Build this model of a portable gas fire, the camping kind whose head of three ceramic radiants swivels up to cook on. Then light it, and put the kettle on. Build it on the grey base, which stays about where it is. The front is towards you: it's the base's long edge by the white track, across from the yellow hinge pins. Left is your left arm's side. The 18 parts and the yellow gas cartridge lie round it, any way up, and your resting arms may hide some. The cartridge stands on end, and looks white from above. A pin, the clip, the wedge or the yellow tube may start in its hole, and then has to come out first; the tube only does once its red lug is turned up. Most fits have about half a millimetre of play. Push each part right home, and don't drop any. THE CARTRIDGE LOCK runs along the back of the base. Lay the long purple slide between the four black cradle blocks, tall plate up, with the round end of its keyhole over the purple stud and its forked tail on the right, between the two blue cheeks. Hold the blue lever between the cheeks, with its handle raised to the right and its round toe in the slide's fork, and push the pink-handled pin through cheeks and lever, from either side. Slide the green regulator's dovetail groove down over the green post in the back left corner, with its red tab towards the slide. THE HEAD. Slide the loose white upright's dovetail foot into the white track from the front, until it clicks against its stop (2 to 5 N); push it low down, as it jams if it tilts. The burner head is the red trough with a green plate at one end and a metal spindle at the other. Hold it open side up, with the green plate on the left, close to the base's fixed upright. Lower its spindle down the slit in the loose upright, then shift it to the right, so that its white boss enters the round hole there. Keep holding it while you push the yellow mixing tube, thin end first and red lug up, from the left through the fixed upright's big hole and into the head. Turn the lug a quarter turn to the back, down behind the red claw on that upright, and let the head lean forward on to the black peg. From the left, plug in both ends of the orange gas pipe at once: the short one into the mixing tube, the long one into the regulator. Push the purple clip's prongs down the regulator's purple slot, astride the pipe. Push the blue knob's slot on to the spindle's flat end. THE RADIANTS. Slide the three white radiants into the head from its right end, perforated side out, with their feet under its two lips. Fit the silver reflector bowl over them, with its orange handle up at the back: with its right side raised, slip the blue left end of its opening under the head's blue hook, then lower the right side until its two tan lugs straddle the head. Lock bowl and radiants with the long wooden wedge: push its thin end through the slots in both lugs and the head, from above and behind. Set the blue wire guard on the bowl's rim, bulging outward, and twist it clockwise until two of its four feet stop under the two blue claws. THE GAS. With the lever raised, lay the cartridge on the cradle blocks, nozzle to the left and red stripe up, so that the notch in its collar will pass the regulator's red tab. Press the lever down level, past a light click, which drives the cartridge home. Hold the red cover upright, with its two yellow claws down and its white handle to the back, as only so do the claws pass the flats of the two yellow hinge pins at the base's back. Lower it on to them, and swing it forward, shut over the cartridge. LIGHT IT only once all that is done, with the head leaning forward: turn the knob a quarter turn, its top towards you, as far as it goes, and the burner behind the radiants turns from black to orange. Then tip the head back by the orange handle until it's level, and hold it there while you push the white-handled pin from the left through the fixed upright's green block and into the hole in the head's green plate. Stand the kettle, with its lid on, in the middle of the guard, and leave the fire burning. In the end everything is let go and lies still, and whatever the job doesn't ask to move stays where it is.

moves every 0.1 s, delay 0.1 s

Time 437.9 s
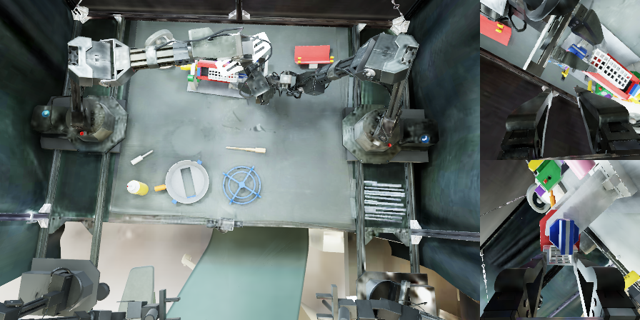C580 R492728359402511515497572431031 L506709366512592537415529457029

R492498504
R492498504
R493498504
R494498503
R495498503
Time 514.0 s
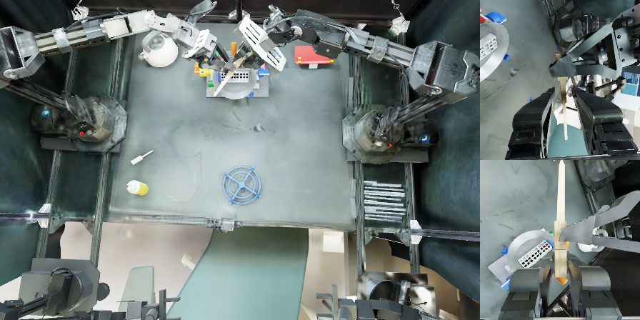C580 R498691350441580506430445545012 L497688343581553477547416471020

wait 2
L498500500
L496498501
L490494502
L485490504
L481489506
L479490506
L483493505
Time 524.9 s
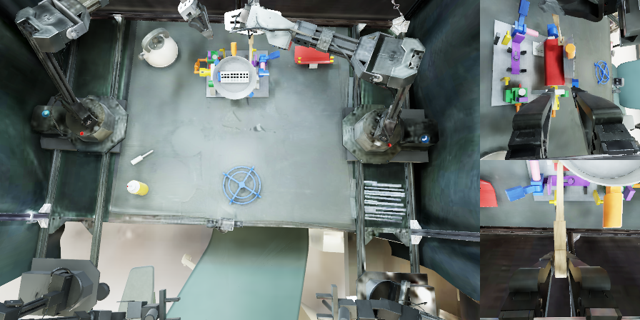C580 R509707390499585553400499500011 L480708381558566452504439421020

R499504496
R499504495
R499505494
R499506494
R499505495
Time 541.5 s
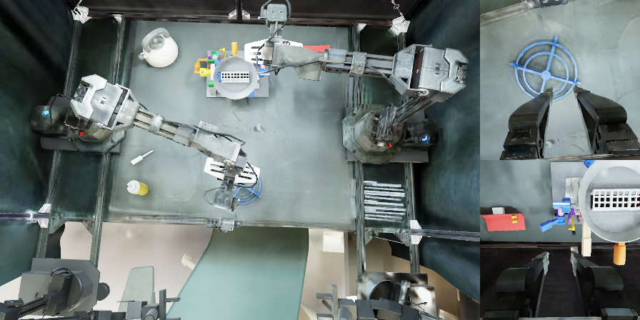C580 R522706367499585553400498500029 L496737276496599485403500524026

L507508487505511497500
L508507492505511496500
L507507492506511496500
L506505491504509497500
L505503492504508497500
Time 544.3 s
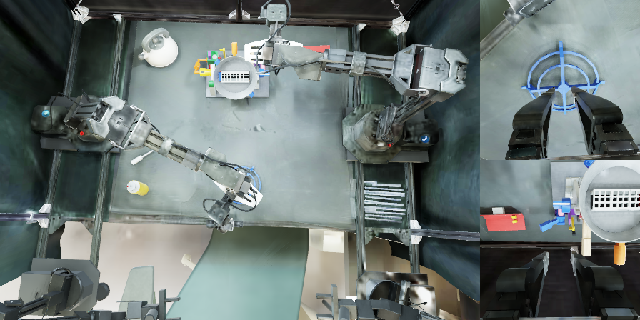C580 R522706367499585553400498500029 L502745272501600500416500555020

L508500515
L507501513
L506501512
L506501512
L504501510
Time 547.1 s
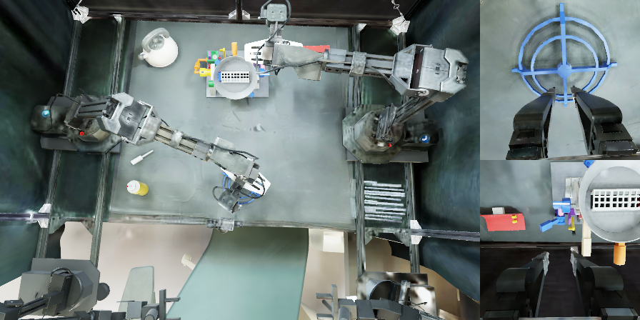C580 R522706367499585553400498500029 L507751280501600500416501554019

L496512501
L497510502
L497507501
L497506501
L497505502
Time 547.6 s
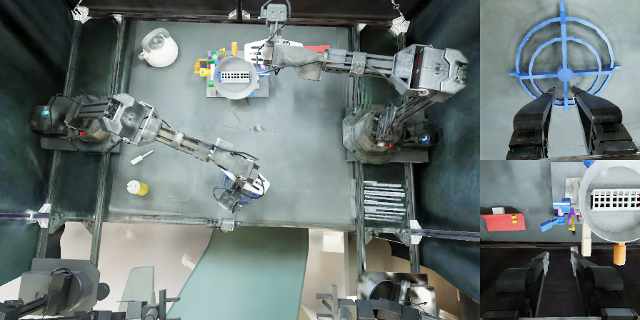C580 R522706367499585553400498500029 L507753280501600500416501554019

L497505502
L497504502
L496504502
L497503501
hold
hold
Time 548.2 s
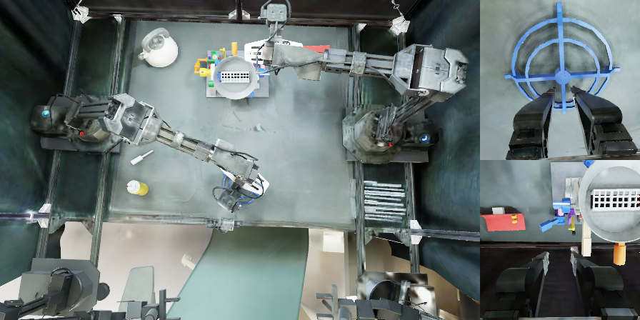C580 R522706367499585553400498500029 L507755281500600500416500554019

hold
L500500500500500500481
L500499500500500500481
L500499500500500500493
hold
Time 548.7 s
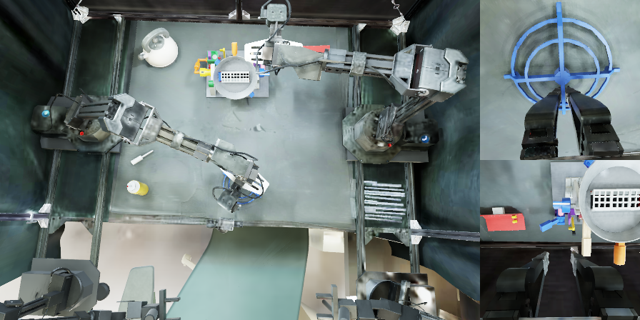C580 R522706367499585553400498500029 L506755281500600500416500554004

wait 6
R502496498 L500496502502500500497
R505492497 L500493504504499500497
R511482495 L499484515508499500497
R516475491 L499476522512499499497
R521467488 L498467534515499498497
R524463486 L499459542516498497497
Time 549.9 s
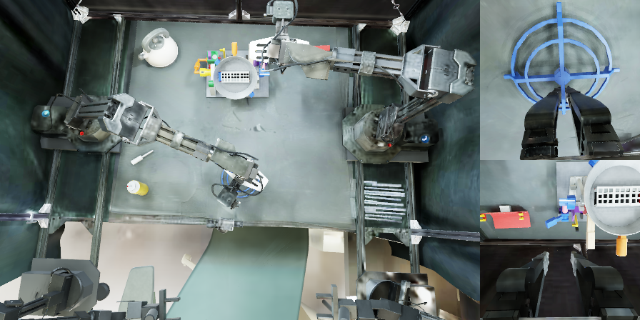C580 R526700365499585553400498501029 L505752287498599512416492553004

R521468489 L499460543513498497497
R516474491 L497467543511498498497
R512478493 L496473541509499498497
R507484495 L496475540509499498497
R503488496 L496475539509499499497
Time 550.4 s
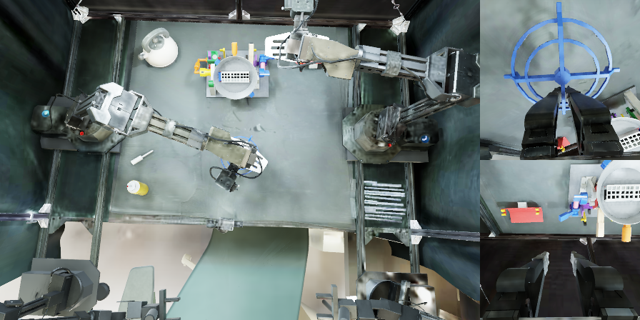C580 R535689361500585553400499501029 L504740305500596529414485549004

R502491497 L496475540509499499497
R500493498 L495476541509499499497
R499495499 L495477540509500499497
R498497500 L495476541509500499497
R498497500 L495477541509500499497
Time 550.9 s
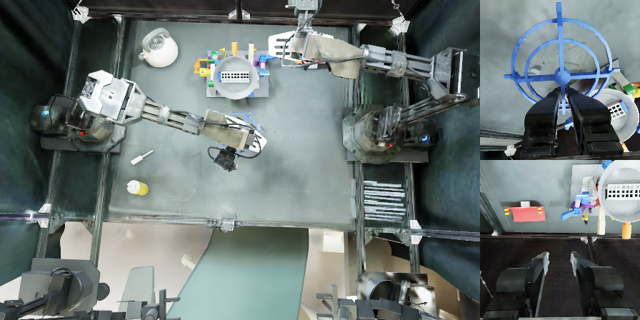C580 R536687360500585553400499501029 L503732322500591541414479546004

R498497500 L495477541509499499497
R498497500 L495478541510499499497
R498498500 L495478541511499499497
R498498500 L495479539511499499497
R499499499 L495480536511499500497
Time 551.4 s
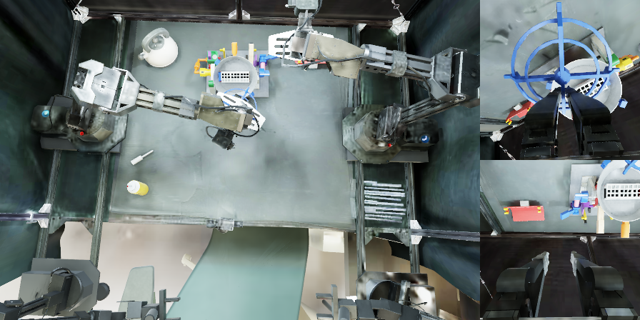C580 R536687360499585553400498500029 L502724339500585553413474542004

L496485525508500500497
L496488521508500500497
L498489519509500499497
L498488519509500499497
L498489517508500499497
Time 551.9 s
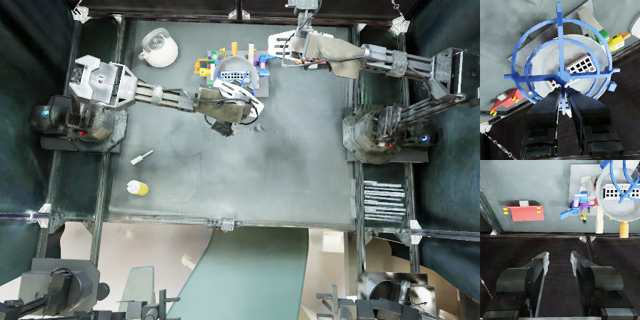C580 R535686360499585553400498500029 L501720349499578563413469538004

L498491514506500499497
L499493511505499498497
L499494510505499498497
L499495511505499499497
L499495510505500499497
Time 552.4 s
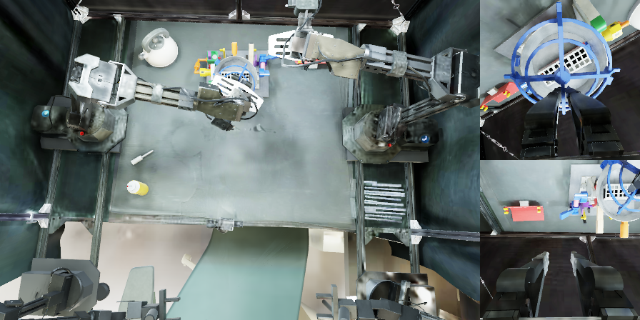C580 R536686360499585553400498500029 L500718354499573568412467535004

L499498508504500500497
L499500507503500499497
L499499505
L500498504
L500497503
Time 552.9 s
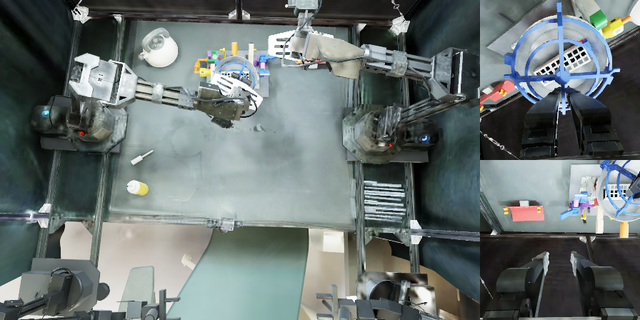C580 R536686360499585553400498500029 L500719356500571571412466534004

L499497503
L500497502
L500497502
L500497501
L500497501
L499498500
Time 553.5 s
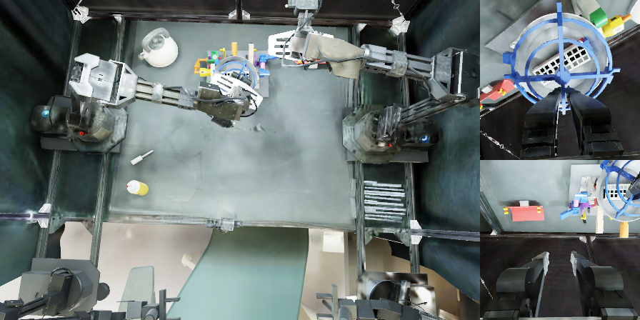C580 R536686360499585553400498500029 L500719357500570571412466533004

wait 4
L500500501
L500501501
L500502502
L500503504
L500504506
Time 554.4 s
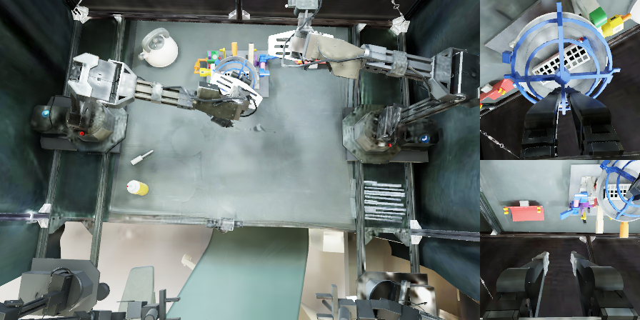C580 R536686360499585553400498500029 L500718357500570571412466533004

L500505507
L500505506
L500505505
L500506505
L500506505
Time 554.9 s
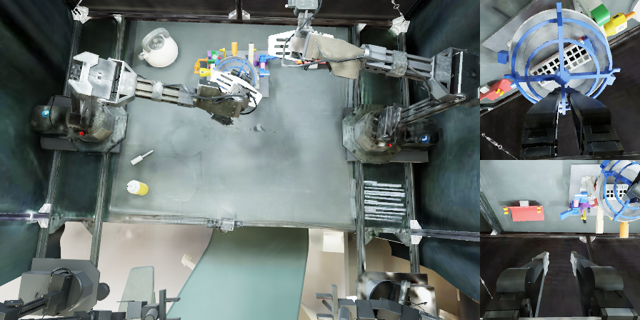C580 R536686360499585553400498500029 L500719359500570571412467533004

L500506504
L500505504
L500506504
L500506503501500501497
L499506503
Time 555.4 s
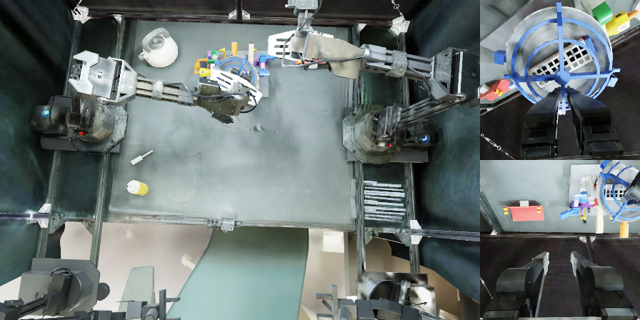C580 R536686360499585553400498500029 L500720361501570571412467533004

L500507502502500500497
L500506502
L500505501
L500505501
L499505501
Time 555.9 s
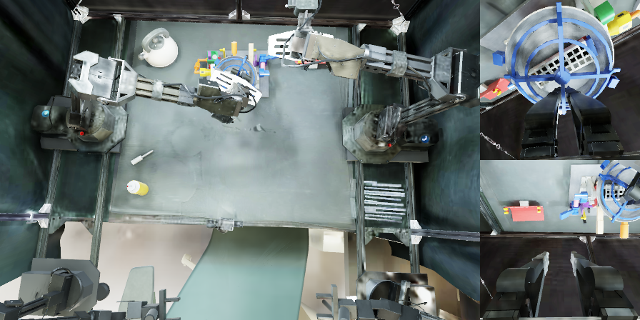C580 R536686360499585553400498500029 L500721361502569573411468533004

L499505502
L500504501
L499504501
L499505501
L500504501
L500500500
L500500500
hold
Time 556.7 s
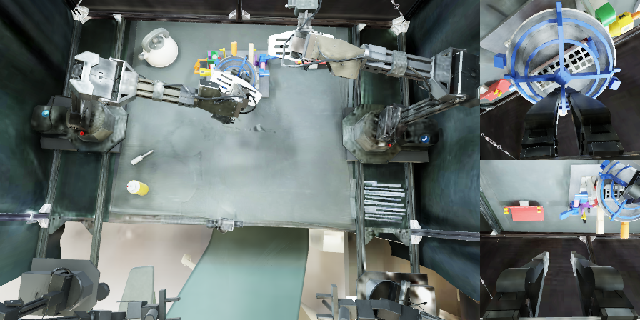C580 R536686360499585553400498500029 L500722361501569573412467533004

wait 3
L501499500500501501497
L501500500500503502497
L502500500500504504497
L502500500500506505497
L502500499499506506497
L503500499499507506497
L503501499499507507497
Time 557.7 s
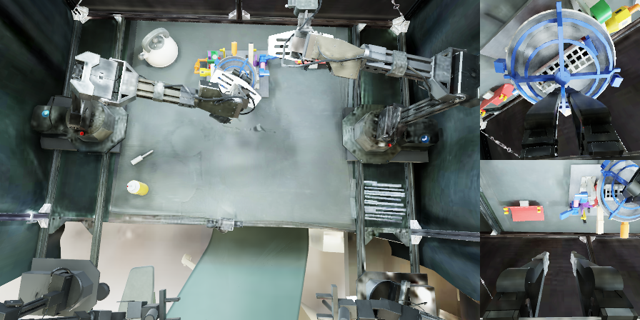C580 R535686360499585553400498500029 L500722361501569573417461539004

L503500499500507506497
L503500499500507506497
L503500500500507506497
L503500499500507506497
L503500499499506506497
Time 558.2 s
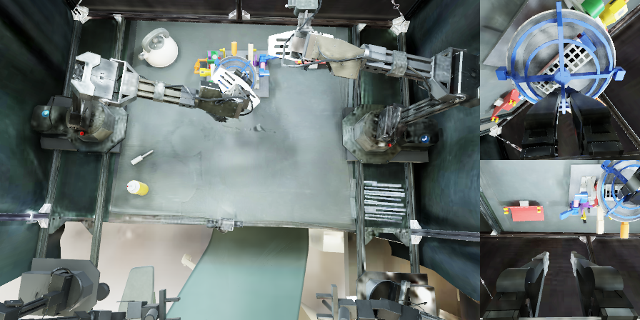C580 R535686360499585553400498500029 L501722360502569573425453547004

L503500500499506505497
L502500500499504504497
L502500499500503503497
L502500499
hold
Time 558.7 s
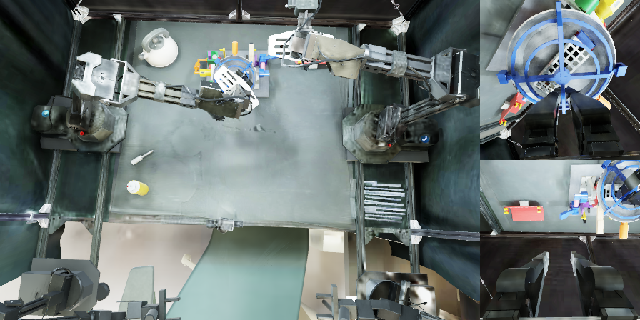C580 R535686360499585553400498500029 L502722360502569573431448551004

hold
hold
hold
hold
hold
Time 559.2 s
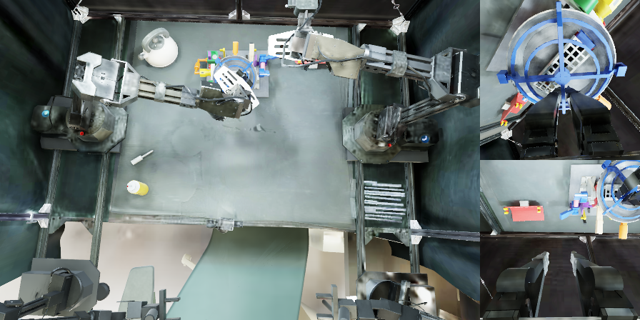C580 R535686360499585553400498500029 L502722360502568573432448551004

L501501499499500500515
L500500499499500500515
L500499500499500499511
L501496499
L501496499
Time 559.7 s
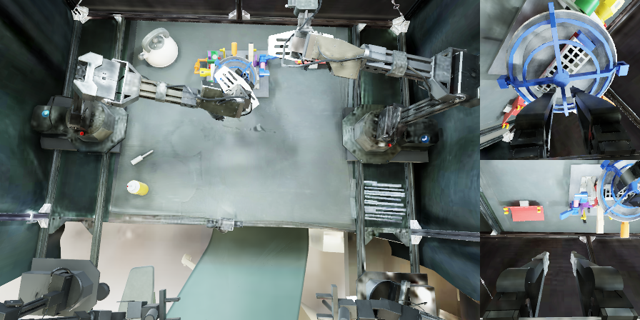C580 R535686360499585553400498500029 L502724361501569572433447552017

L500496500
L500496499
L500496499
L500496500
L500497499
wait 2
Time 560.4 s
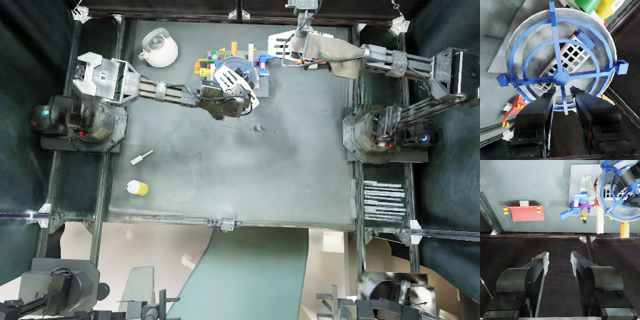C580 R535686360499585553400498500029 L502723361502569572433448552017

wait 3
L500498497
L500495494
L499490489500501499500
L499486483500502497500
L493486478499505495500
L486489475498507494500
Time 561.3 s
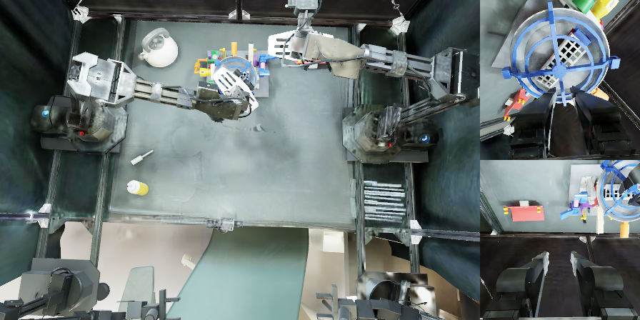C580 R535686360499585553400498500029 L501719357505569572432449553017

L478493473498509493500
L473497472498509492500
L477500478498508494500
L477501477499507496540
L473502476499506497540
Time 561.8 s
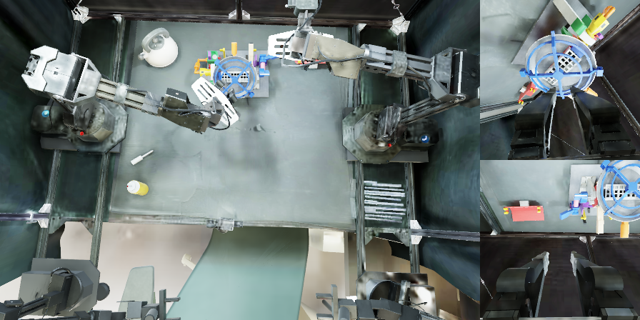C580 R535686360499585553400498500029 L492715346521570568433460563024

L474503477499506497531
L474503474499506497512
L471504475499505497500
L473504477500505498500
L473505475500505498500
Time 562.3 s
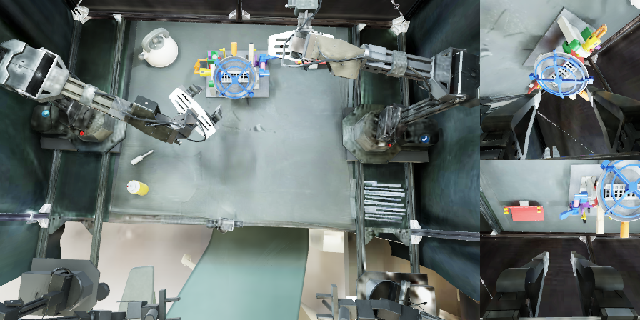C580 R535686360499585553400498500029 L480713335532570564435467569061

L472505473500505498500
L472505474500505499500
L472506474500505499500
L470507475501504499500
L469507474501504499500
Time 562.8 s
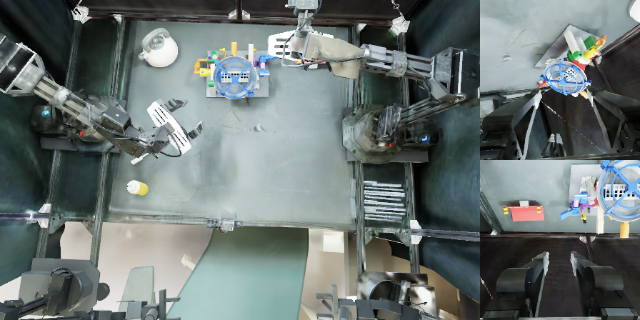C580 R535686360499585553400498500029 L468712323541569560438473574061

L469508472501505499500
L469508472501505499500
L469508473501504499500
L469509473501504499500
L469509473501504499500
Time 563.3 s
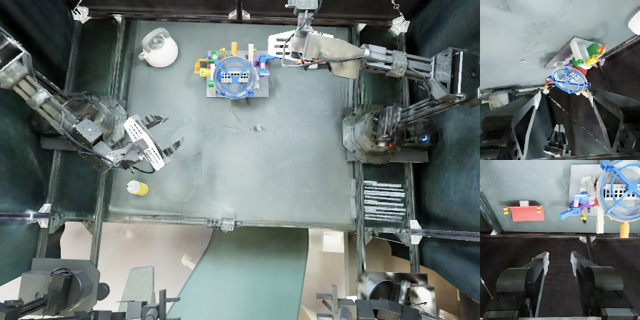C580 R535686360499585553400498500029 L454711311549567555442479579061

L470509473502504499500
L470510473502504498500
L469511473502505498500
L471510475502505498500
L471511475502504498500
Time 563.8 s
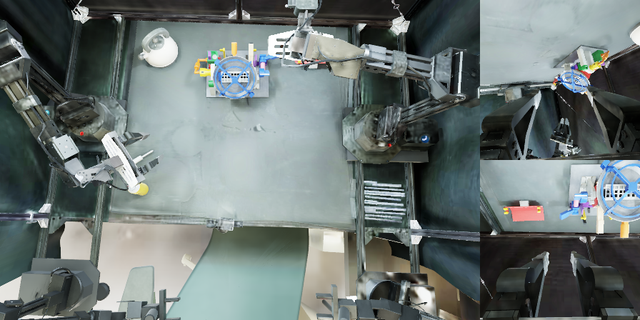C580 R535686360499585553400498500029 L441712298557566549446485583061

L470512474503504498500
L473513477504504498500
L473514475504505497500
L473515474503504497500
L474515475503504497500
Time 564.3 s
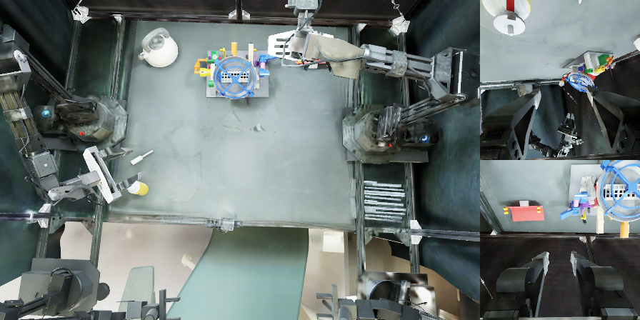C580 R535686360499585553400498500029 L429715288564563544451489587061

L474517473502505496500
L475519472501506495500
L477519474501506495500
L481525476501506494500
L485528479501506494500
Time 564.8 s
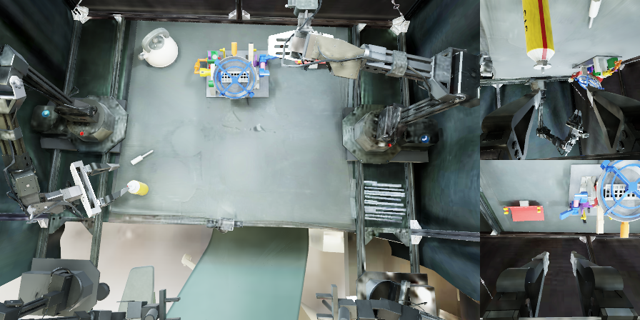C580 R535686360499585553400498500029 L417721277572559537458494591061

L488527482502506494500
L493520490502504496500
L496519494503503496500
L499519497503503496500
L499520498503503496500
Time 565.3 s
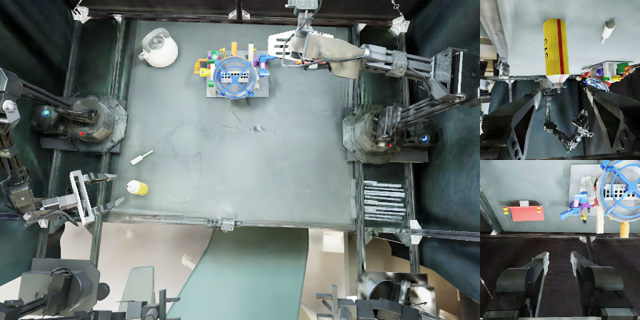C580 R535686360499585553400498500029 L413728271578555531464499593061

L500518500503503497500
L500516501503502497500
L500515502504502497500
L500511504504501498500
L501511505504501498500
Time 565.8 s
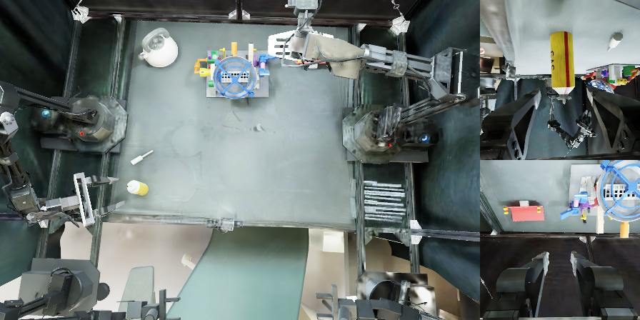C580 R535686360499585553400498500029 L413734268581552526468502595061

L502512505504501497500
L503513505504501497500
L502510505504500498500
L501508505504500499500
L501506505504500499500
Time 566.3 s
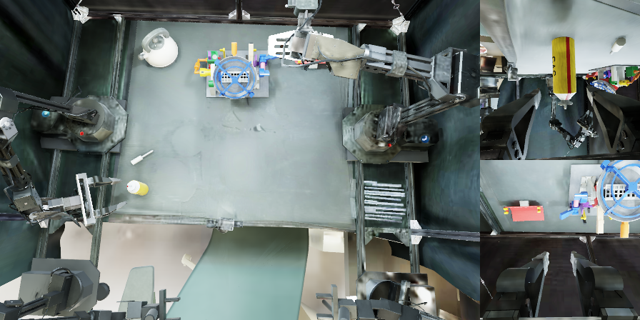C580 R535686360499585553400498500029 L413736268582551525469503595061

L501506505504500499500
L501506506504500499500
L501506506504500499500
L501505505503499499500
L501503502
hold
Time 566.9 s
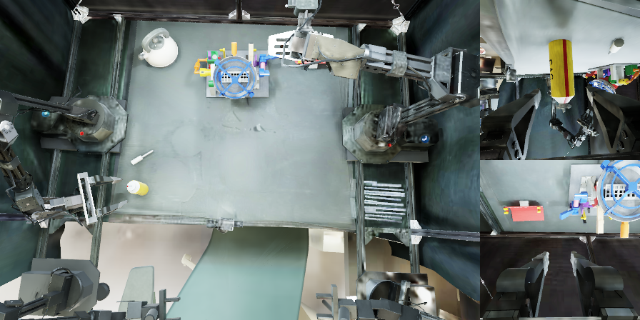C580 R535686360499585553400498500029 L413737269583550526469500595061

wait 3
L501501501
L504501502500498500500
L508503503500496500500
L513505504500495500500
L515507504499496500500
L514506503499497500500
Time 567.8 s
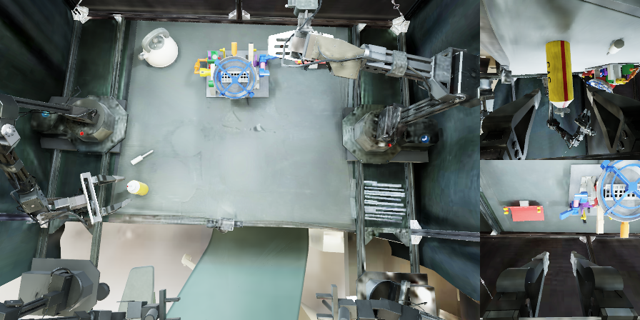C580 R535686360499585553400498500029 L416739271582549530466499594061

L511505503
L509504504
L508504503500499500494
L509504504500499500494
L509504504
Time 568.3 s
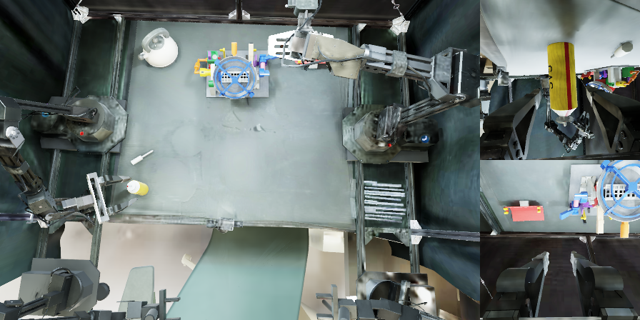C580 R535686360499585553400498500029 L419741271581549531464500593058

L507504504
L506503504
L506502504
L505502505
L505502505
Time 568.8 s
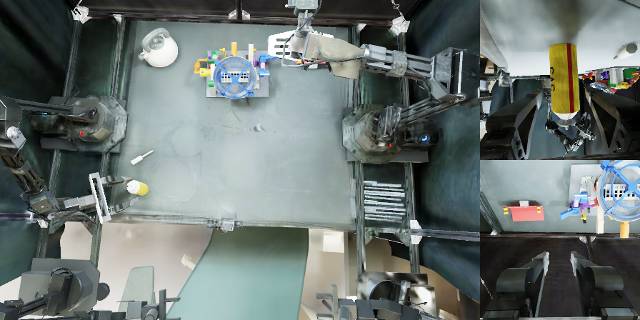C580 R535686360499585553400498500029 L420741271581550530465501594056

L505502505
L505502505
L505502505
L505502505
L505502505
L505502505501498500460
L505502505501498500460
L505502505501498500460
L505502505501498500462
L505502505501498500462
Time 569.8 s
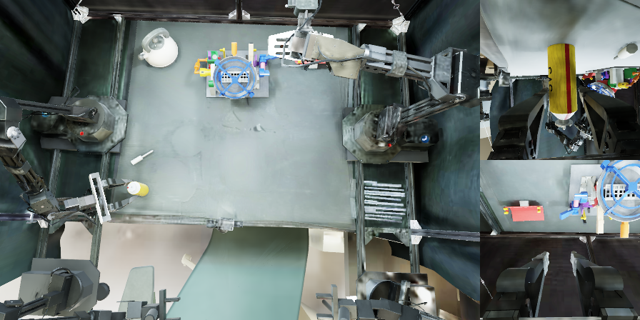C580 R535686360499585553400498500029 L420741271581550530465501594039

L505502505501498500462
L505502505
L505502505
L505502505
L505502505
L505502505
L505502505
L505502505
L505502505
L505502505
L505502505
L507501506500496500490
L509500506500494500490
L515497509499488501490
L519494510498484501490
L524492511496480501490
L520492507495480502490
L518492505493481502490
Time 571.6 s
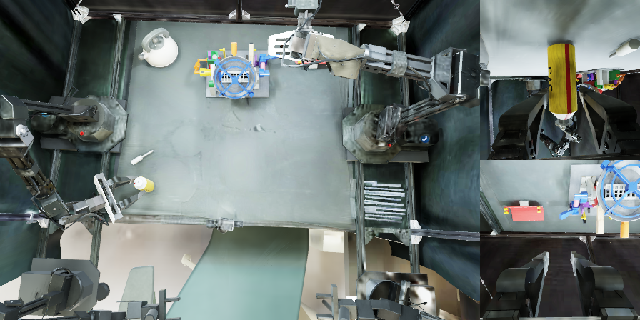C580 R535686360499585553400498500029 L425740274575551541451502587039

L518493505493481501490
L518493505492481501490
L517494506492481501490
L517495507492481501490
L517496507491480501490
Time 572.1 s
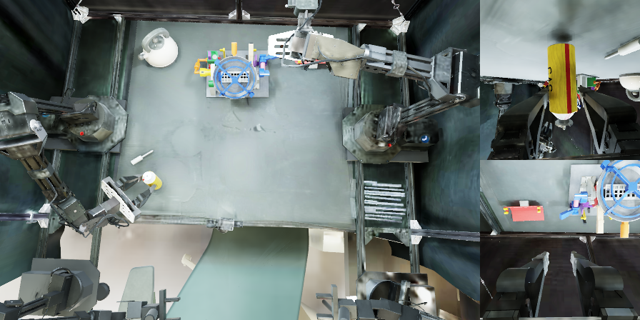C580 R535686360499585553400498500029 L433738278558558557426508567039

L516497508491479502490
L515497509491479502490
L515497510490480502490
L515497511490480502490
L515497511489480502490
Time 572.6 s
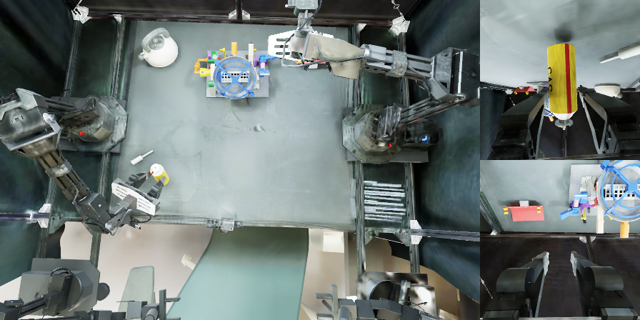C580 R535686360499585553400498500029 L438738283537566565410510541039

L514496511489480502490
L513494511489480503490
L513493511488481503490
L514492511487481502490
L515491510487482501490
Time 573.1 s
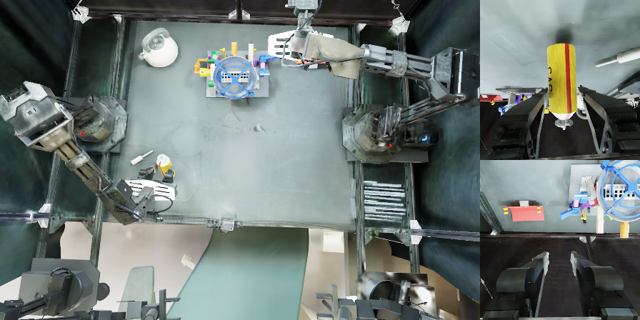C580 R535686360499585553400498500029 L442738290513576564401507511039

L515491509487482501490
L515490509487483501490
L516488509486483500490
L517487510486483500490
L517487509486483499490
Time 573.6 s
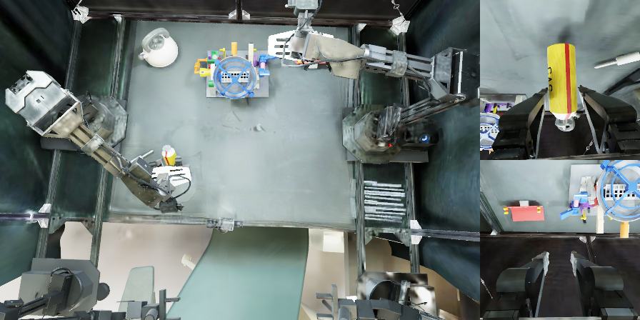C580 R535686360499585553400498500029 L447737295493585553401502484039

L518487510486483498490
L519485509486483497490
L520484510486483497490
L520483511485484496490
L520482511485484495490
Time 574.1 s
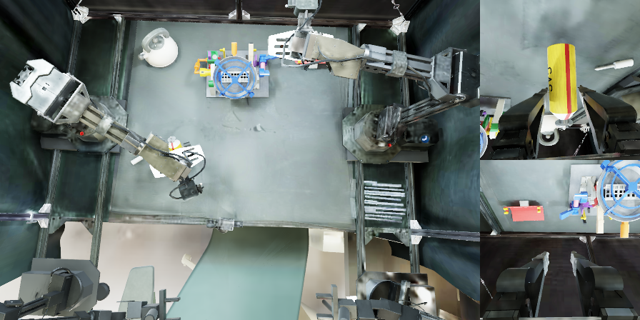C580 R535686360499585553400498500029 L452735301479592534409495459039

L522481512486484495490
L523480513486484494490
L522479514486485493490
L523478515487485492490
L524476516487485492490
